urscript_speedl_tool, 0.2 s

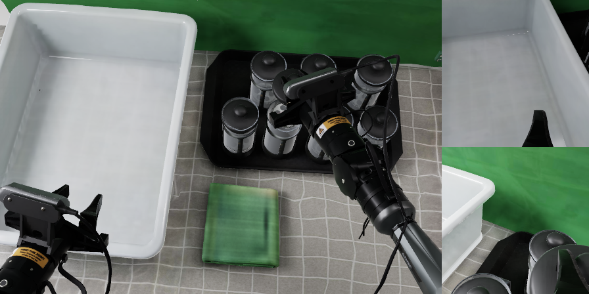R 126 751 470, -32 34 88, 93 -5 36, 26. L -210 724 248, 23 51 83, 96 1 -27, 46. Camera 1014, 0 91 42, 100 0 0

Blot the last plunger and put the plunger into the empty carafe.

speedl(in_tool([-0.024, 0.001, 0.010, 0.00, 0.00, 0.00]), a=5) # right
rq_move(255) # right
speedl(in_tool([0.000, 0.000, 0.000, 0.00, 0.00, 0.00]), a=5) # left
rq_move(135) # left
